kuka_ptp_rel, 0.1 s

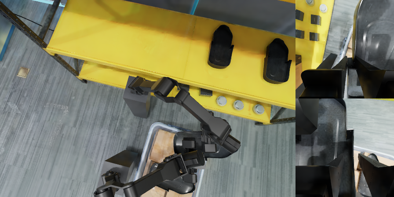R joints 33 98 60 -15 13 17, 379 -49 144, 62 14 -77, 21 -98 -1, 30. L joints -24 121 105 -68 -6 -38, 400 91 149, 13 6 -99, 25 -97 -2, 12. Camera 127 -5 1003, -6 22 -97, 97 24 0

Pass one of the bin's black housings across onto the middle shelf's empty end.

R: PTP_REL {A1 0.16, A2 -0.08, A3 -0.01, A4 -0.11, A5 -0.01, A6 0.08}
R: GRIP(39.6)
L: GRIP(0.0)
